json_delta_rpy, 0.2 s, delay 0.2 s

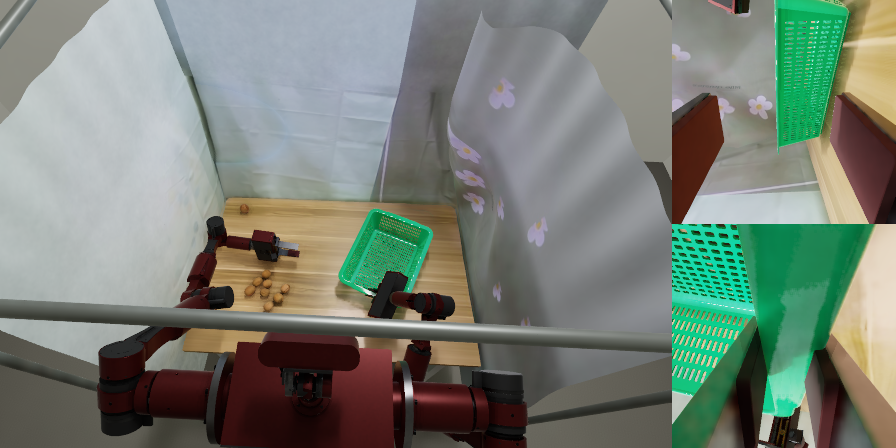R 391 -158 101, 38 43 -82, -90 38 -22, 15. L 542 118 103, -9 -100 0, 0 0 -100, 50. Camera -97 -39 1393, 51 1 -86, 5 -100 2

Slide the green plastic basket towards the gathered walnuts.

{"right": {"position": {"x": -6.2, "y": 7.8, "z": -0.3}, "rotation": {"roll": 0.3, "pitch": 0.3, "yaw": 1.0}, "grip": 0.00}, "left": {"grip": 0.55}}
